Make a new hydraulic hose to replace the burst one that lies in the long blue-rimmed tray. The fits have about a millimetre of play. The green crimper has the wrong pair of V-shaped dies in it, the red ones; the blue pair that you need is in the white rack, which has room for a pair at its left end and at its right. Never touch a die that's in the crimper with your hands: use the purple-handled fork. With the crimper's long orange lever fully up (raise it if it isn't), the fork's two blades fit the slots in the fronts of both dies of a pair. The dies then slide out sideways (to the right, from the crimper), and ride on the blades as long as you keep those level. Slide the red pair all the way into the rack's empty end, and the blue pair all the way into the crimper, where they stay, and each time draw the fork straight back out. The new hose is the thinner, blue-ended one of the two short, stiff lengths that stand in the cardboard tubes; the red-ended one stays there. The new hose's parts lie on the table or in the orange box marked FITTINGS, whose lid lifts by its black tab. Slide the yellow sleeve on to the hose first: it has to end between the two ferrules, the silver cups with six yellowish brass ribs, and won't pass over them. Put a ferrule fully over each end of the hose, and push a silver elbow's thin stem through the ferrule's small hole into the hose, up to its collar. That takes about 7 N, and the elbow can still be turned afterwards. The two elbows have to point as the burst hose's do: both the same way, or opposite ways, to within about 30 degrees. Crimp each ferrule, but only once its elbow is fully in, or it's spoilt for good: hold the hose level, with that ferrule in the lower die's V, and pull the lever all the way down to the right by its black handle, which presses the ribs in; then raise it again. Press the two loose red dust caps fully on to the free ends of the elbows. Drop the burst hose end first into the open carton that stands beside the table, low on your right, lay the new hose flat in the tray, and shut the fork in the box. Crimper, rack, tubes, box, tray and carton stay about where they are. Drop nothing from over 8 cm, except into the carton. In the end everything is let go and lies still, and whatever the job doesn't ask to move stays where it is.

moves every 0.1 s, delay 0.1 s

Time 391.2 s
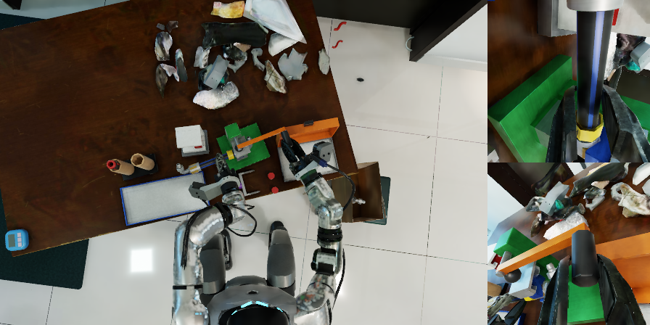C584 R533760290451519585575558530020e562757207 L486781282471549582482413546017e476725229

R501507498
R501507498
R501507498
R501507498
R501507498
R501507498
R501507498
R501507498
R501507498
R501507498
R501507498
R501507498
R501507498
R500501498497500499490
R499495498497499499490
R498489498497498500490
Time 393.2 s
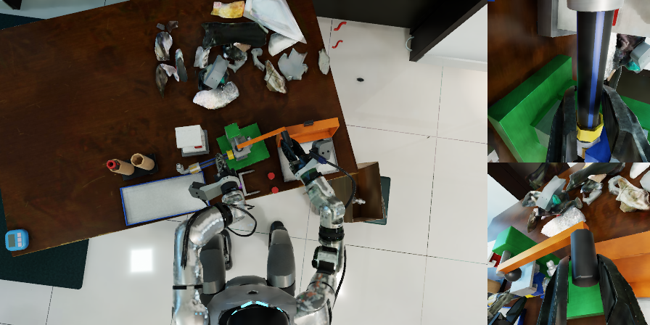C584 R533758290452526584577558527021e562756209 L486781282471549582482413546017e476725229

R494474498502497503490
R492474497502498504490
R491473497502498504490
R489472496502498504490
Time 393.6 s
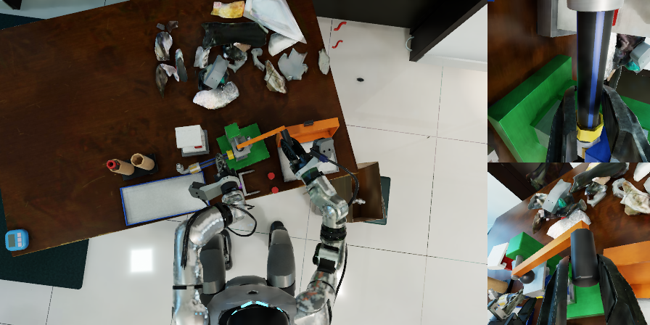C584 R532753289451527583577559526021e562754211 L486781282471549582482413546017e476725229

R488473496502498504490
R488473496502498504490
R488474496502497504490
R487475495503497504490
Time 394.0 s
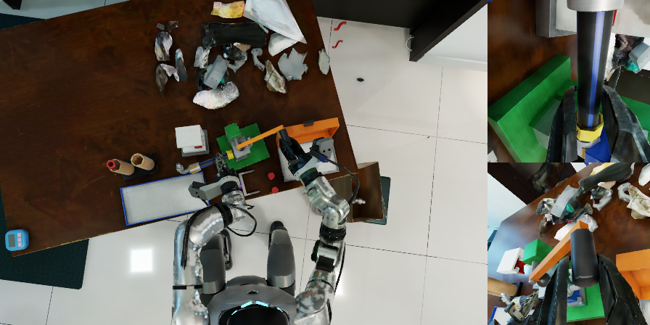C584 R531747289451526583576560525021e561753213 L486780282471549582482413545017e476724229

R485476494503497504490
R484476494503497504490
R484476494502498504490
R484477493502498504490 L500502499
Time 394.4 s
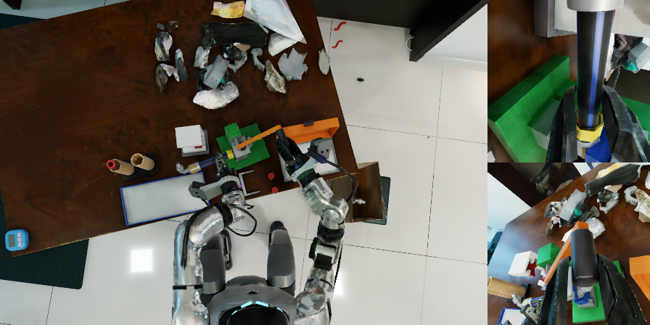C584 R528742288451525584575562525021e559753215 L486780282471548583481413545017e476724229

R484479493501497504490 L500502499
R485481493501497504490 L500502498
R483483493501497503490 L500503498
R482484492501497503490 L500503498
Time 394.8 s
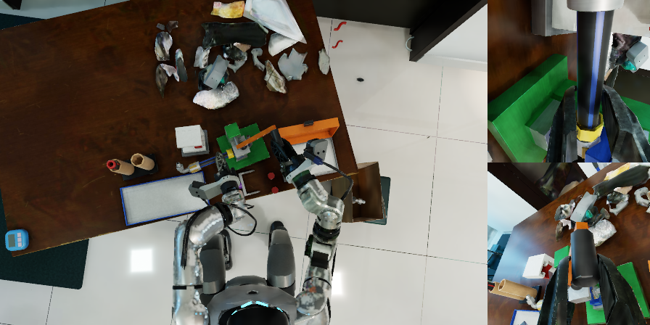C584 R524737286451524584573564525021e556752217 L486780282471548583481412544017e476724229

R482486492501498503490 L500503498
R482488492501498502490 L500504498
R482489492501498502490 L500504497
R483490492 L500504497
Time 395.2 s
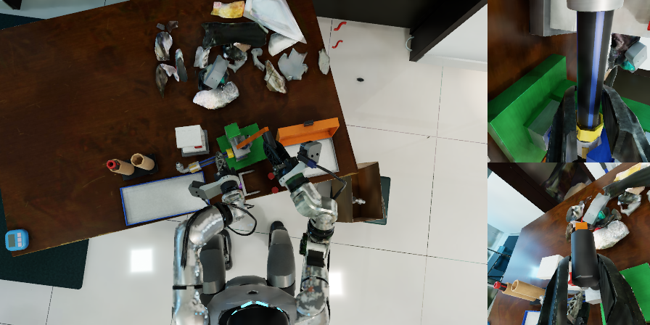C584 R518732284449521584571566526020e552752218 L486779283471547583481412544017e476724229

R484491492499498501490 L500505497
R483493492 L500505497
R483496492499499501490 L500505497
R484497493499499502490 L500505497
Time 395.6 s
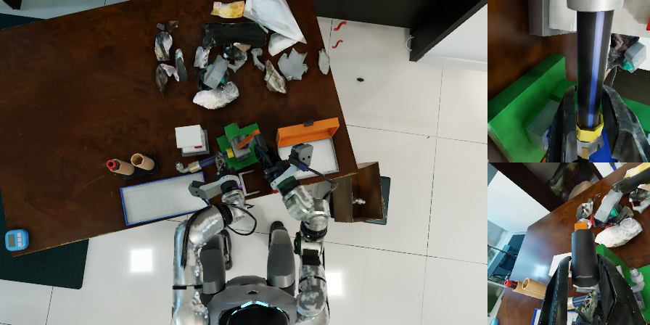C584 R513730282448521583569567527020e548752219 L486779283471547583481412544017e476724229

R484498493 L500505497
R484499493 L500504497
R485499493499500500490 L500504497
R486499493 L500504497
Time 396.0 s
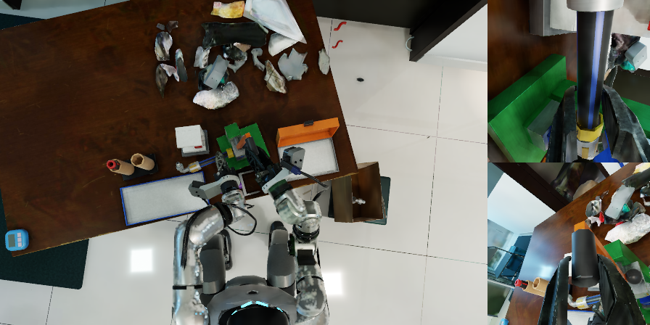C584 R508728280447520582567570526020e544752219 L486779283471548583481412544017e476724229

R490500495 L500504497
R491502496 L500504497
R491502496500500500490e489502497 L500504497
R491503495e488503496 L500504497
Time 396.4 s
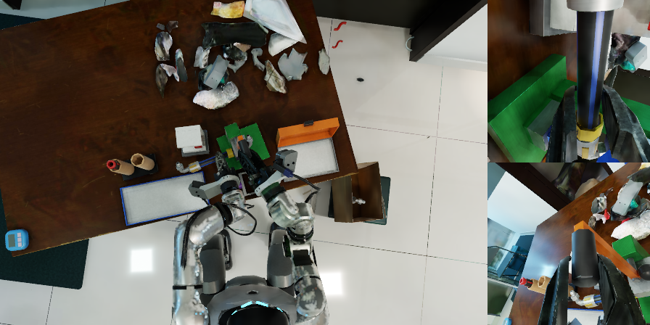C584 R503728278446520582566571526020e541753219 L486779282471548583481412544017e476724229

R492503496 L500503498
R494503496 L500502498
R494504497 L499502499
R495504497 L499502499
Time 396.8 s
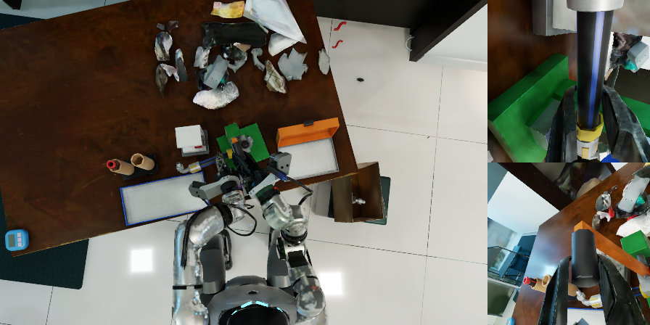C584 R500728277446519582565571526020e537753218 L486780282471548583482412545017e476724229

R495504497
R496504497499500499490
R496504497
R497504498
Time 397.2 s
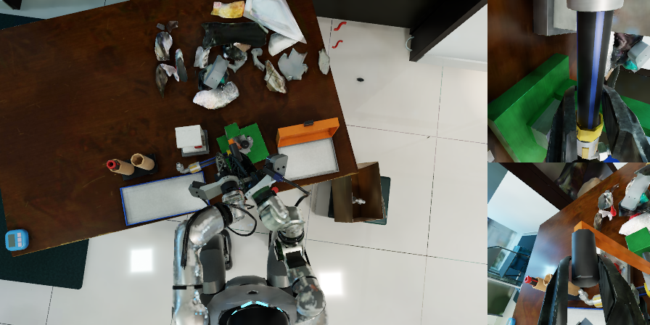C584 R498728276446520582565571526020e536754217 L486780282472549583482413545017e476724229

R497504498
R497504498
R497504498
R498504498499500500490
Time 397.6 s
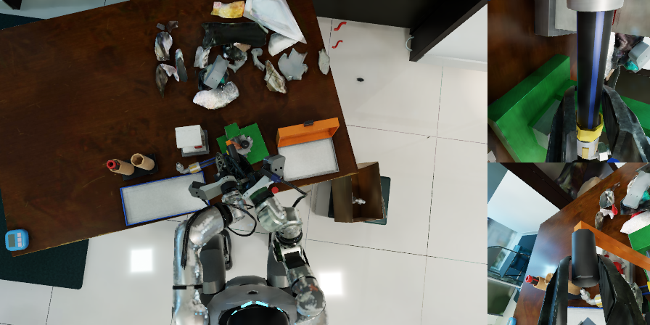C584 R497728276446520582565571526020e535754217 L486780282471549583482413545017e476724229

R498504498
R498503498
R497503498
R497503498
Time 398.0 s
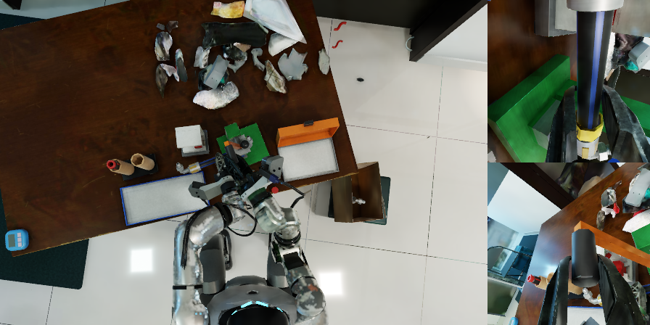C584 R496729275446520582565572525020e534754216 L486780282471549583482413545017e476724229

R497503498
R498503498
R499503498
R499503499
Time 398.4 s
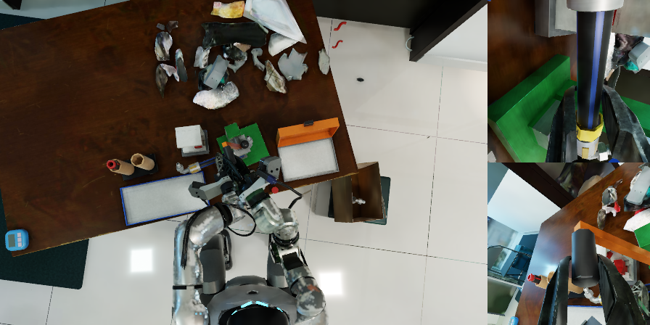C584 R495729275446520582565572525020e534754216 L486780282471549583482413545017e476724229

R500503499
R500503499
R499503499
R500503499
R500503499
R499503499
R500503499
R500503499
R500503499
R500503499
R500503499
R500503499
R499502499500499499514 L501498497500502501490
R499502499 L502497494500504501490
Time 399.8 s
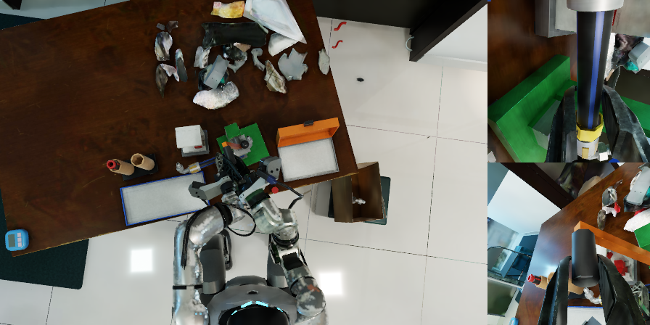C584 R495729275446520582565572525021e534754216 L486780282471549582482413545017e476724229

R500501499500500500496 L504496492501506501490
R501496500501501502487 L505495493502506501490
R502495501501501501492 L506495493501506500490
R503497502 L506495494501505500490
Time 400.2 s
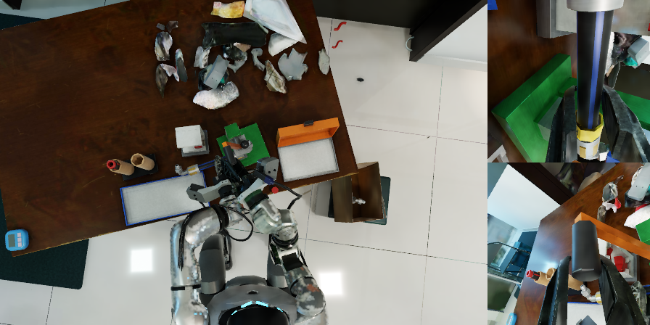C584 R494730274445521581565571526020e533755215 L486779279475548584485412545017e473723229

R503497502 L506496494501505500490
R502497501 L505497497501504500490
R502497501501501501517 L504497497501504500490
R502497501501501501517 L505497498501504500490
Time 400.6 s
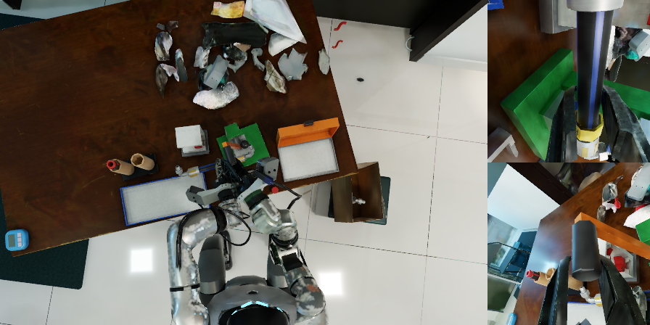C584 R494731274446522581566571525027e533755215 L486779277478548585487412546017e472723229

R502495501501500501509 L505496498501505500490
R502493501 L505496498501505500490
R501493501 L505496498502505500490
R500493501 L506497498502504500490
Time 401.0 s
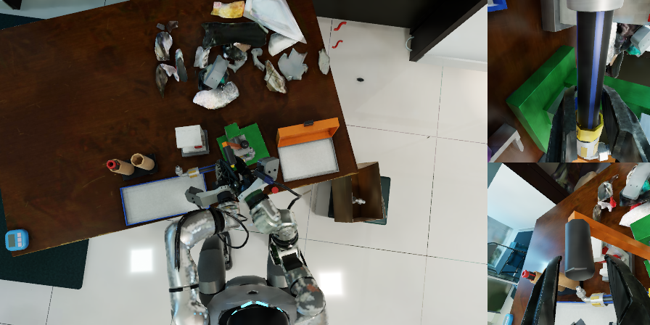C584 R494732274447523581567570524036e533755215 L487779276482548586489412547017e471722229

R500493500502500502500 L505497498501504500490
R500493500502500502500 L504498497501504500490
R500492500502500502500 L505498497501504500490
R501492501502500502500 L506497498501504499490
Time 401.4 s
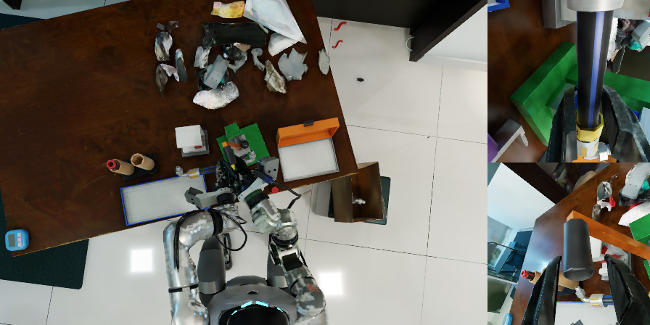C584 R494732274447524581567570524036e533755215 L487779275485547587490412547017e470722229

R501492501502500502500 L505498498501504500490
R500492500503500502500 L504497497501505500490
R500492500503500502500 L505497497501505500490
R500492501503500502500 L505497498501504499490
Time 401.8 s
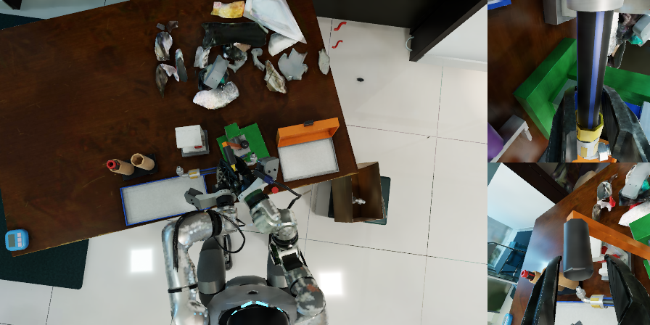C584 R494732274446523581567570524036e533755215 L487779274487548587492412547017e469722229

R501492501502500502500 L505497500
R501492501 L503497501
R501493501 L503497501
R501493501 L503497501
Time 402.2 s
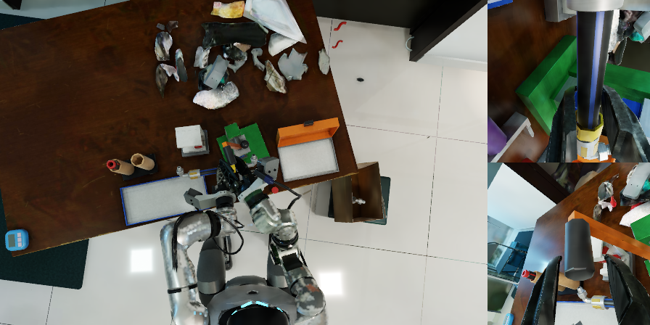C584 R494732274446523581567570524036e533755215 L488779273489548587492412547017e469721229

R501493501 L503497501
R501493501 L504497501
R501493501 L504497501
R501493501 L503498501
R500494500 L503498501
R500495500 L503498501
R500496500 L503498501
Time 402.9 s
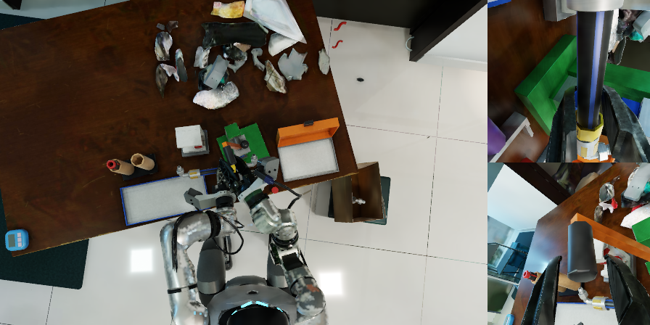C584 R494731274446522581566571525036e533755216 L488779273489547587492412547017e469721229

R500497500 L503498501
R501498500 L503498500
R501498500 L503498500
R500498500 L503498500
R500498500 L503498501
R500498500 L502499501
R501498500 L502499500
R500498500 L502499500
R500498500 L502499500
L502499500
hold
L502499500
L502499500
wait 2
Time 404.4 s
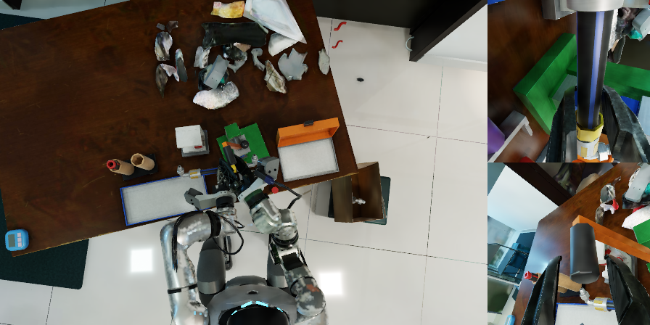C584 R494730275446521582566571525036e535754216 L489778273490547588492412546017e469721229

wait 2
R501499500501500499500e502500500
R502497499505499496500e507500502
R502496498509497491500e515499504
R502496496514495486500e523498507
R501498493516493481500e530496508
R500501490517491478500e534493507
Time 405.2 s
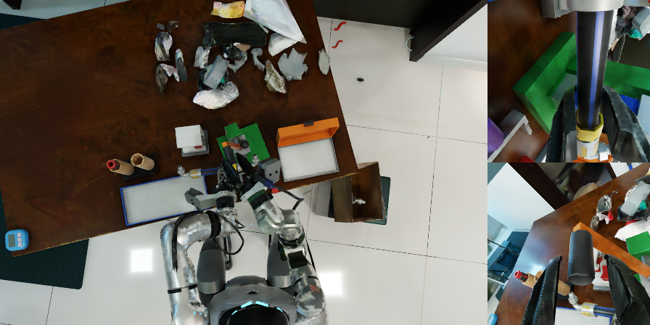C584 R496728274446517582573558535036e540754218 L489778273490547588492412546017e469721229

R500508488516489475500e538490506
R501516485514487472500e540487504
R503524484511487470500e540483502
R507530484508487470500e539481499
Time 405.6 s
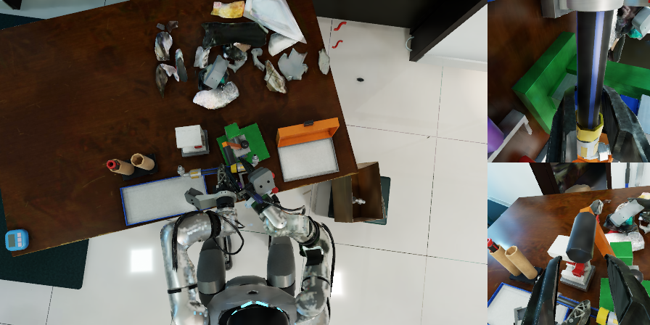C584 R498733270441522578581518556036e556749220 L489778273490547588492412546017e469721229

R513535484504488471500e537480496
R518536485501489473500e533480493
R520534487499491477500e528480493
R521529489498494481500e523483492
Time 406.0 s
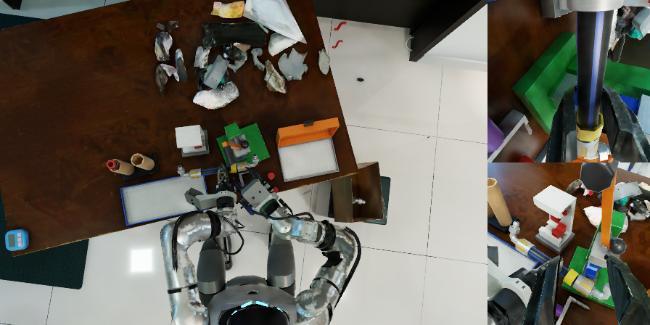C584 R504746264441541570573488568036e568742218 L489778273490547588492412546017e469721229

R518522492498496486500e516486494
R512512496498498491500e509491496
R507504500499500496500e504496499
R505499503
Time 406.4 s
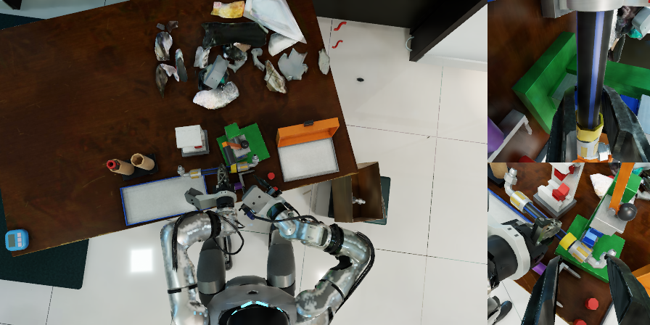C584 R508753261444551565566480572036e573738217 L489778273490547588492412546017e469721229

R505497504
R505497505
R505497505501503501500
R505497505501503501500
R504497505501503501500
R504497505501503501500
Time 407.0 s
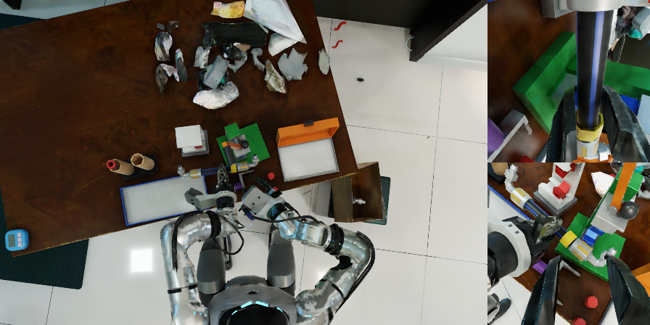C584 R508753260444551565566480572036e573737217 L489778273490547588492412546017e469721229

R505497505
R504496505
R504496505
R504497505
R504496505
R504496505
R504496505 L497503497498498498490e497500500
